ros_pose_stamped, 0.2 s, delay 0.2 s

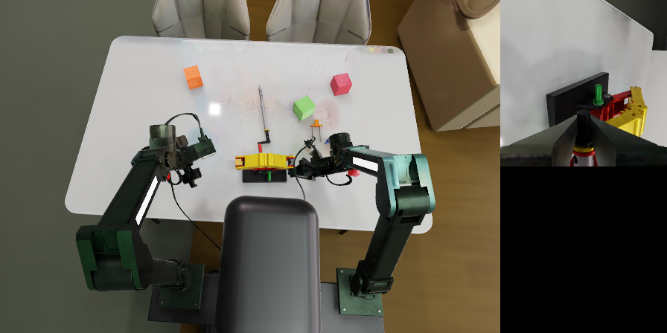R 340 -76 72, -3 82 -58, -1 58 82, 13. L 351 248 153, 37 -19 -91, 87 42 27, 60. Camera 46 49 949, 34 2 -94, 3 -100 -1
right_pose: {position: {x: 0.3396, y: -0.0763, z: 0.0721}, orientation: {x: 0.013, y: -0.888, z: -0.459, w: 0.009}}
right_gripper: {position: 0.0129}
left_pose: {position: {x: 0.3513, y: 0.2482, z: 0.1529}, orientation: {x: 0.538, y: 0.815, z: 0.025, w: 0.211}}
left_gripper: {position: 0.0603}

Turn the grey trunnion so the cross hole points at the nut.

right_pose: {position: {x: 0.3393, y: -0.0770, z: 0.0721}, orientation: {x: 0.012, y: -0.830, z: -0.558, w: 0.013}}
right_gripper: {position: 0.0000}
left_pose: {position: {x: 0.3515, y: 0.2481, z: 0.1529}, orientation: {x: 0.539, y: 0.815, z: 0.025, w: 0.211}}
left_gripper: {position: 0.0604}
